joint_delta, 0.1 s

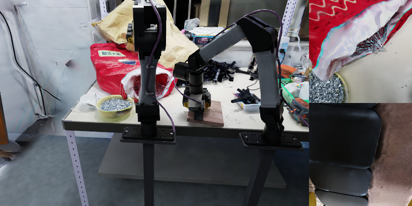R joints 57 108 69 -50 14 -116, 213 25 35, 20 -13 -97, 14 99 -10, 71. L joints 12 77 96 -83 5 11, 275 273 313, 46 1 -89, 0 -100 -1, 93. Camera -678 155 521, 88 7 -47, 8 -100 0

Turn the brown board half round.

R504515476573564485459
